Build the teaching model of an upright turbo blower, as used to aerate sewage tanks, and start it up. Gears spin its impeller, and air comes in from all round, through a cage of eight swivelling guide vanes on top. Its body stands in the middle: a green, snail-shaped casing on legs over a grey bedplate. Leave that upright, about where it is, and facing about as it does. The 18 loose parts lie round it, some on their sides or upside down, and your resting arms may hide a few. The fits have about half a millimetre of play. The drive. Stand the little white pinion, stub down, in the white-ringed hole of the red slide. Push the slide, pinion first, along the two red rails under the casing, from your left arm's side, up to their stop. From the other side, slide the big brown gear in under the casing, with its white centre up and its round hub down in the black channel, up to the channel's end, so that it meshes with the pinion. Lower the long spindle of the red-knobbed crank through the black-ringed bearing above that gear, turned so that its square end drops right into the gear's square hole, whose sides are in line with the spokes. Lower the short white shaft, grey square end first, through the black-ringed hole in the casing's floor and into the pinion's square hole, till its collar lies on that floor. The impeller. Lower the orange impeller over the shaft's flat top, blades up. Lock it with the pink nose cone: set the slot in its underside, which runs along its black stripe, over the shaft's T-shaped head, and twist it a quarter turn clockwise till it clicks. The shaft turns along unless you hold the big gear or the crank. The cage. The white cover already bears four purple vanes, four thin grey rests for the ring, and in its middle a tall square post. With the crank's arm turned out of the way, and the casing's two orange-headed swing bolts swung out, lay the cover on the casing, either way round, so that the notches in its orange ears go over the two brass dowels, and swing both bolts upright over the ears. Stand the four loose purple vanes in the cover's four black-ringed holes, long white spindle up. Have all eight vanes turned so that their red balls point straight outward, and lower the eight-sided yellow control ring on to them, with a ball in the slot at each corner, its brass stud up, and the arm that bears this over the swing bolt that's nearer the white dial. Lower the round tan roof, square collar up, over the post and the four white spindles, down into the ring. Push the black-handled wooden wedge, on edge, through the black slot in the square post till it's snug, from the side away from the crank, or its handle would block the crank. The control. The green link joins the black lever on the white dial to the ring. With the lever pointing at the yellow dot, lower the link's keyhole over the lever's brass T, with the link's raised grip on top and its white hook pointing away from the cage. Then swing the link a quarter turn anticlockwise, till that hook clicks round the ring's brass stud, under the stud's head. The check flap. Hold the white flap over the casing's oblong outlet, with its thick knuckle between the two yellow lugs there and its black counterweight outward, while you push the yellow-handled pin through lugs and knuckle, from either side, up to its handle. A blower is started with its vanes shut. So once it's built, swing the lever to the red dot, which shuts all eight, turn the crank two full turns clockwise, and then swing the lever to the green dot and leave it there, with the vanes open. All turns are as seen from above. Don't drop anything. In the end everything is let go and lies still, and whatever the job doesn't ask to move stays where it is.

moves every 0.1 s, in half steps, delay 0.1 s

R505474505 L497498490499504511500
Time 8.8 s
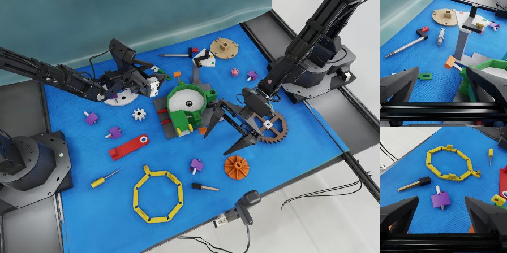C563 R520636305434537435425478563065 L482633367568533565571491430065

R511448509 L497496482495510520500
R509424516505504495500 L502500477493516529500
R506416521509506489500 L506504476494520533500
R507414525513508486500 L508510477495522535500
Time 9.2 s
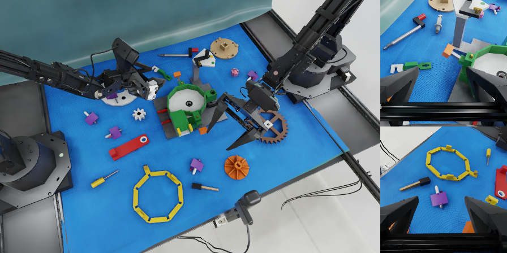C563 R522630308435542437425478562065 L480636363566546559568497427065

R507408525511508487500 L513506478495522535500
R512406528511508487500 L511506478494522533500
R515406531511508487500 L509506479494522531500
R510428522507506494500 L508498490498516521500
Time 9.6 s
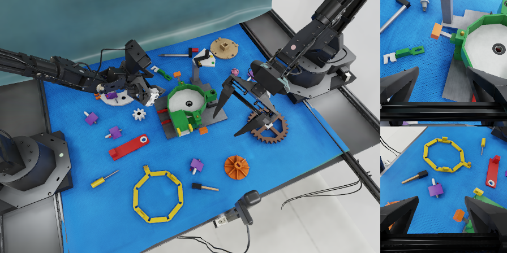C563 R525618313437555444426480564065 L480641358561564548557507418065

R518432520502504493500 L506494490499516519500
R525428524503504489500 L503496489498518521500
R522430521502504491500 L504492491498516517500
R526430526504504491500 L503492489498518517500
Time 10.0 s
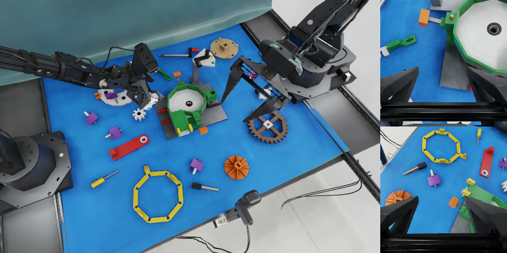C563 R530610319440562449426481564065 L479644355554574540548512413065

R534432532506504490500 L501492489497518518500
R536432532504504491500 L501492489497516518500
R541434534504504491500 L499490490497516518500
R545436537503504489500 L499490490497518518500
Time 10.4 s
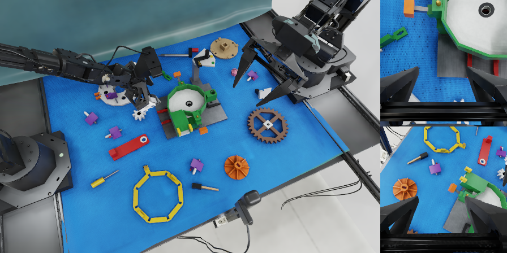C563 R537602325444569454426483565065 L477645352547582531537514408065

R548436539503504489500 L497490488497518518500
R552444540503502489500 L495490489497518518500
R555448541503502489500 L495490489497518519500
R557450542503502489500 L495490489497518519500
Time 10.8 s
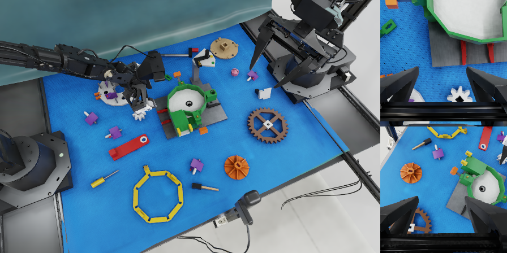C563 R546594333449575458425486565065 L475647349539589523525514404065

R560464544505502488500 L492490488495520520500
R564476545505500488500 L488492487493520521500
R559484542504500491500 L489492491495518518500
R536490525502500493500 L482494488494520522500
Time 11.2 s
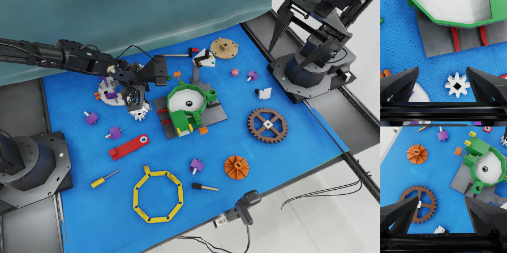C563 R557590341455580461425489565065 L472647346529594516513512402065

R515498508 L477494484491524527500
L474494482489526528500
L479494483488524526500
L485492490491518519500
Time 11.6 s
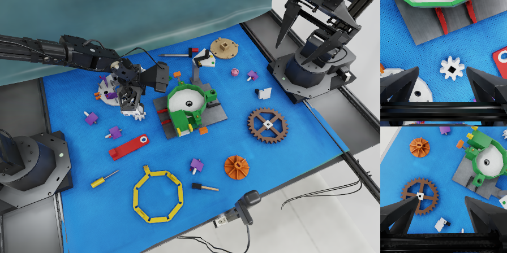C563 R560589343456581461424490564065 L467647342514599507498507400065

L490496492494514514500
L491500498497512511500
L493502498496512509500
R498498499 L495502497496510509500
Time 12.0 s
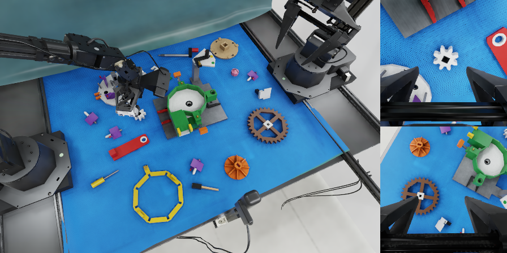C563 R560590343456581461424490565065 L463647340505600501489502401065

R498496499 L495502497496510509500
R498496499 L496504499496510509500
R498496501 L501500502499508504500
R498496501 L505496503
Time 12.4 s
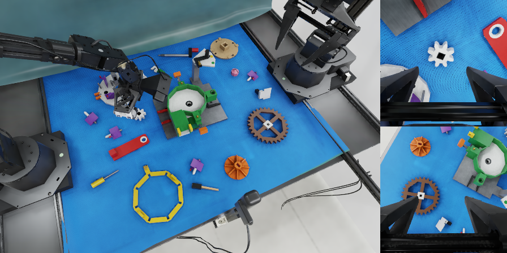C563 R560590343457582462424490565065 L461649339498600498484498401065

R498496501 L507492504
R498496501 L505494505
L505494505
L505494505
L505494503
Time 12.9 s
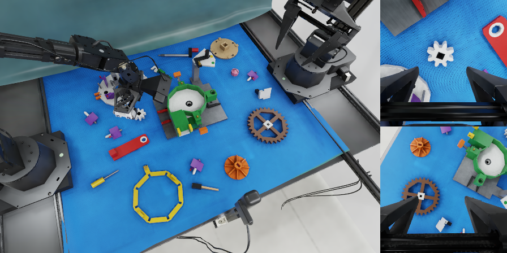C563 R560590343457581461424490565065 L461649339498600498483498401065

L505494503
L503496503
hold
hold
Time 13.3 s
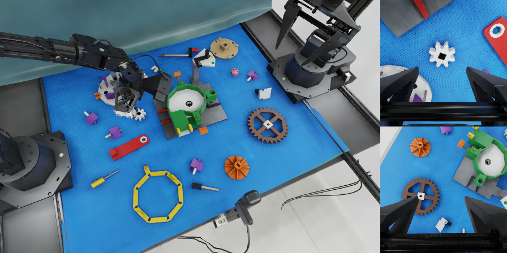C563 R560590343457581461424490565065 L462648339498600499483498402065

hold
L502516499
L504532501
L504546501
L499552496
L494548493
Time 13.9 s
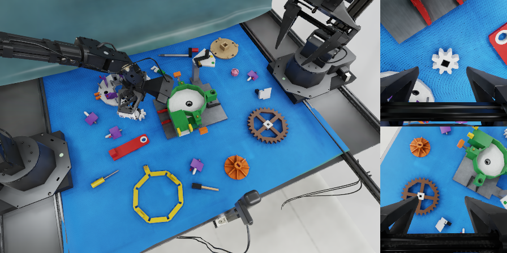C563 R560590343457581461424490565065 L463653340500600500482500402065

L492542492
L490532494
L490524492
L490516492
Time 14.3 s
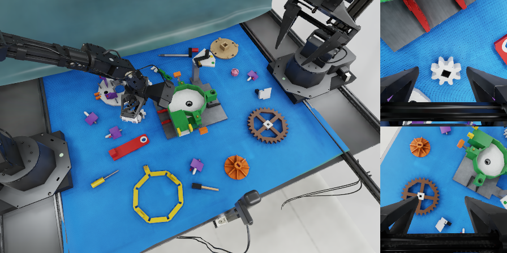C563 R560590343457581461424490565065 L464658340500600500482500402065

L490512492
L490510492
L490510492
L490510492
L490510492
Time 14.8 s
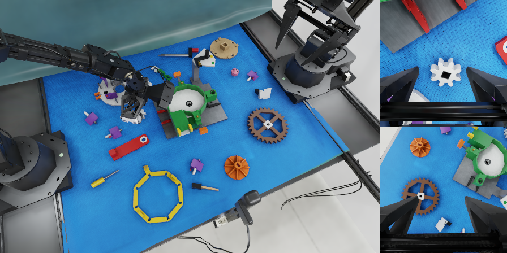C563 R560590343457581461424490565065 L464659340500600500482500402065

L493506496499498502460
L495504497498498501460
L498502499500498500460
L499500498500500500461
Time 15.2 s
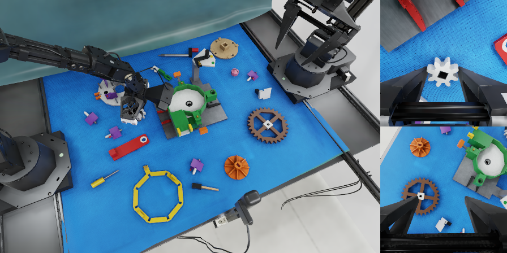C563 R560590343457581461424490565065 L463659340499600499482499402040

L498500499500500500461
L498502499498500501461
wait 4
L500490500
L500476500
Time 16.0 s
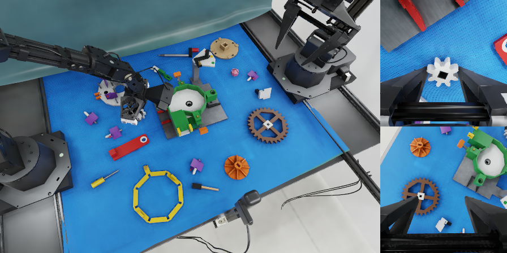C563 R560590343457581461424490565065 L463659340499600499483499402040

L501466502
L508456506
L511462509505500495490
L513472511505500495490
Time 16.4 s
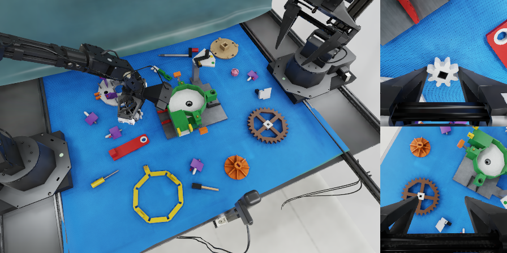C563 R560590343457581461424490565065 L461657338496600496483496402040

L514480513505500495490
L514482513505500495490
L514482513505500495490
L514482513505500495490
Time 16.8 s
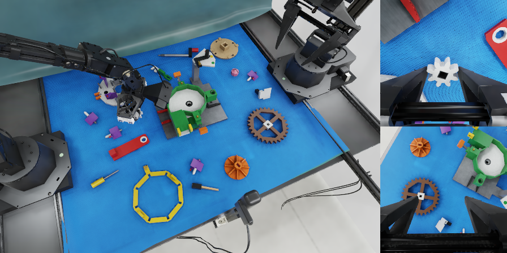C563 R560590343457581461424490565065 L461656338496600497483496402040

L511486509505500495490
L505492505
L503496503
hold
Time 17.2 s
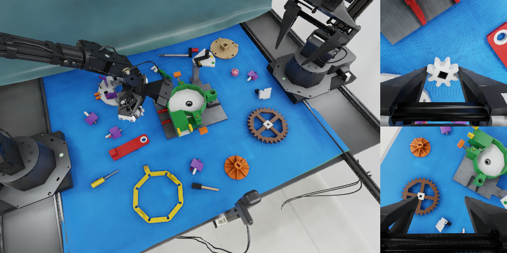C563 R560590343457581461424490565065 L462654339499600498483498402040

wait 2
L504484491500512500490
L507470481500522500490
L511468472500536500490
L513476465499542502490
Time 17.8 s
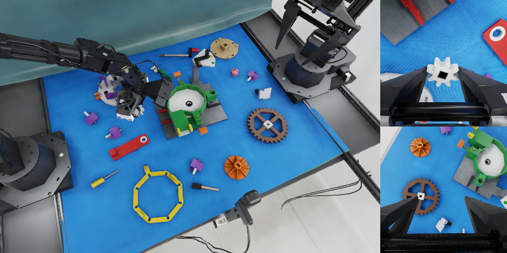C563 R560590343457581461424490565065 L463651338499600499475499403040

L513482463501544502490
L513486463500544500490
L510490462500546500490
L503496460499544502490
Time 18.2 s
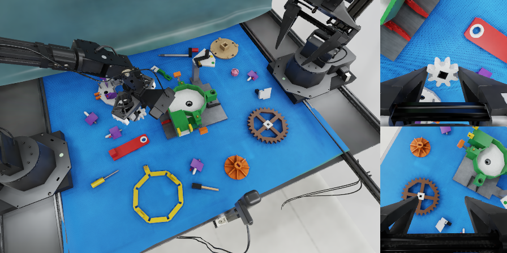C563 R560590343457581461424490565065 L466647333499600500451500413040

L501500458499544502490
L499502459497544503490
L497504459497544505490
L497506459499544504490
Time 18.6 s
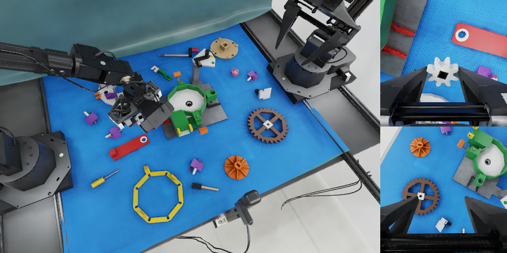C563 R560590343457581461424490565065 L468645327500600501429500429040

L497510457499544504490
L497512457499544502490
L493524460499542502490
L492532465499536502490
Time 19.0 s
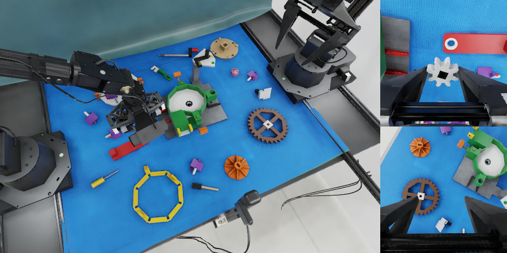C563 R560590343457581461424490565065 L468646321500600501413500450040

L493530473497524505490
L489534482497512505490
L487536489498506507490
L485536492498504507490
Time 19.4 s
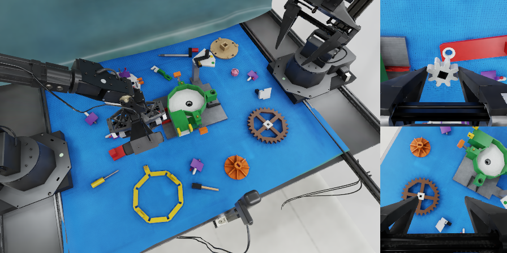C563 R560590343457581461424490565065 L469649319501600502408502462040

L485534492498502507490
L487534491498502507490
L487532491498502507490
L485532490498502507490
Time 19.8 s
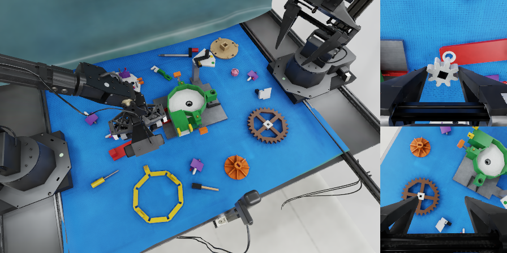C563 R560590343457581461424490565065 L469652319501600502407502462040

L485530490498502507490
L485524492497502505490
L485520492497502505490
L486516494498502507490
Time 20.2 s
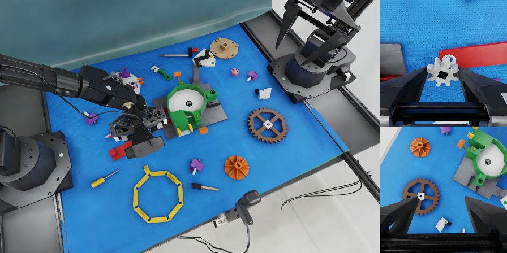C563 R560590343457581461424490565065 L469654318501600502407502462040

L485516492498502507490
L485516492498502507490
L488514493498500507490
L488510493497500505490
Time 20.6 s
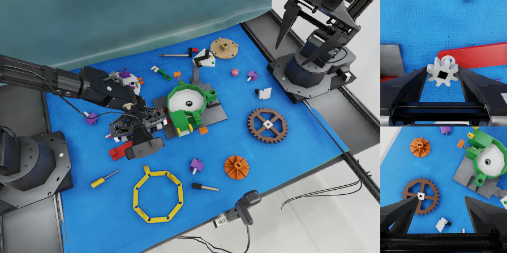C563 R560590343457581461424490565065 L469655318500600501407501463040

L491508496
L495504497
L498502499
hold
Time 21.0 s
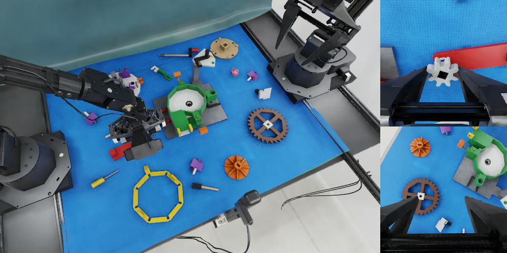C563 R560590343457581461424490565065 L468656317499600501407499463040

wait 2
L500502500
L498506501501502502490
L498510501
L498512501
L501512502
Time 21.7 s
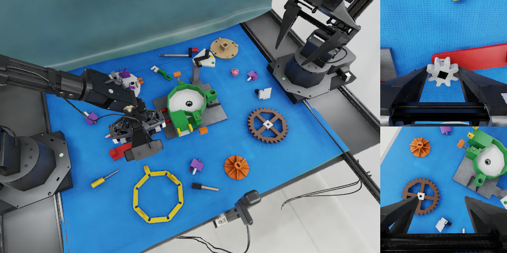C563 R560590343457581461424490565065 L467657317498600500407498463040

L500514500
L499512502499500498490
L497512503
L499506502
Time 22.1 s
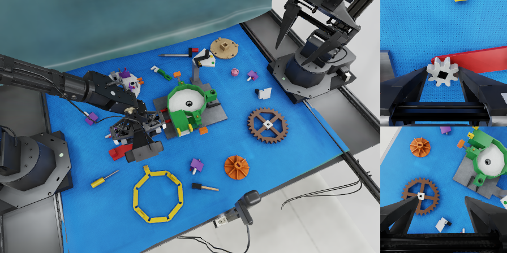C563 R560590343457581461424490565065 L467659317498600500407498464040

L499504502
L499502502
L497502503
L499502502
L499502502
L497502503
L497502503
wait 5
L498502501
L500500500
L500500500500498500526
L500500500500498500526
L500500500500498500522
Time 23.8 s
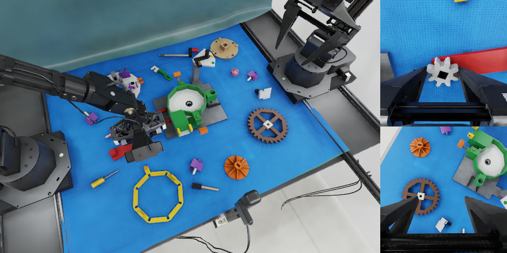C563 R560590343457581461424490565065 L467659317499600500407499464051

L498500501500500500505
hold
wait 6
L502474499
L502450499
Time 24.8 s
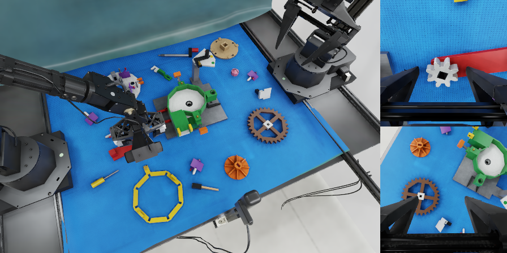C563 R560590343457581461424490565065 L467659317498600500407499464064

L497436497503486497500
L498430494504472493500
L495442489506464492500
L487456483504462493500
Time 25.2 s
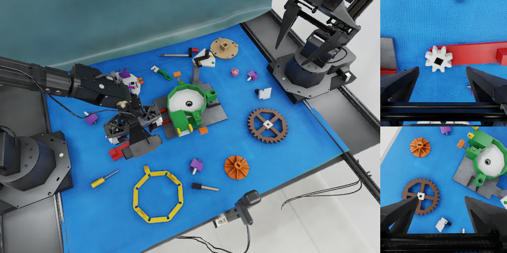C563 R560590343457581461424490565065 L466650317500600501412500452064

L482468480504462493500
L480472481502462493500
L481476482502460493500
L478480481502460493500
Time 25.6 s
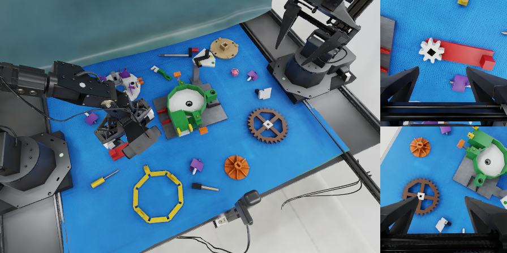C563 R560590343457581461424490565065 L462644314503600503428504431064

L478484481502460493496
L479486483502462493500
L481488484502462493493
L481490484502462491495
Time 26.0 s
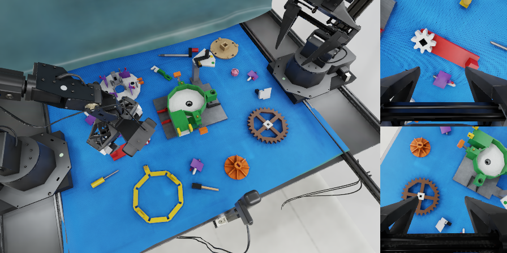C563 R560590343457581461424490565065 L458642311506600505449507414060

L482492486502460491493
L482494486502460491495
L482496486502462491493
L482496486499462490495
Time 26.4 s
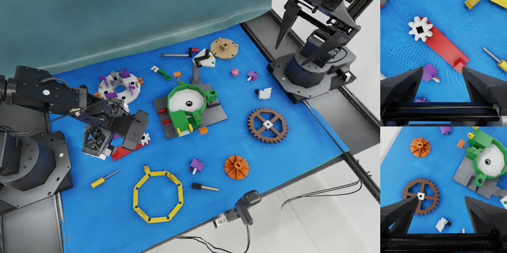C563 R560590343457581461424490565065 L454640308510599507474509404052

L482498488499462490493
L480500489499462490495
L480504489499462490493
L483506490499462490495
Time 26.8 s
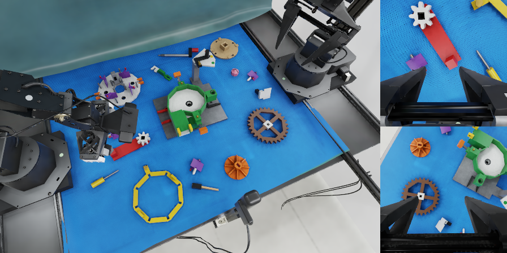C563 R560590343457581461424490565065 L451640306514599509501509400044

L485508490497462490495
L483510490497462490500
L483514492497462490500
L483516492497464490500
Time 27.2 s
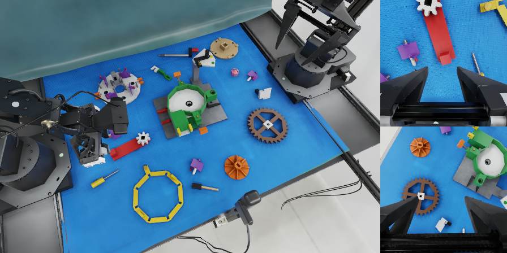C563 R560590343457581461424490565065 L447641304518598510528505404038

L490512494498478492500
L495512497499488496500
L498516499499490496500
L498518499499488496500
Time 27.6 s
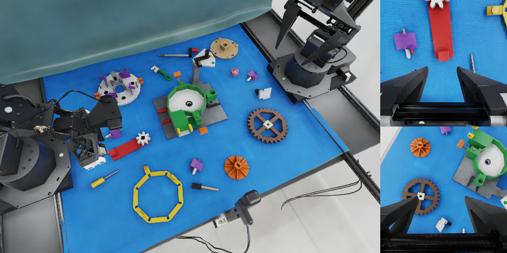C563 R560590343457581461424490565065 L445643304521597511542501409038

L498520499499488498500
L496520499499490498500
L498518499499492498500
L498512499
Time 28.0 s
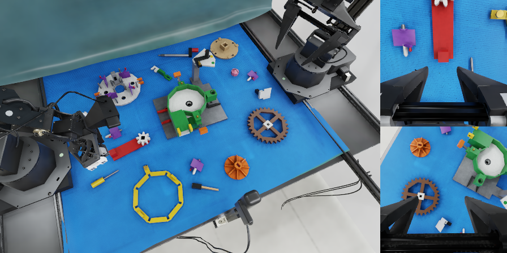C563 R560590343457581461424490565065 L445645303523597512550499413038

L500508500
L502506499
L502504499
L500504500
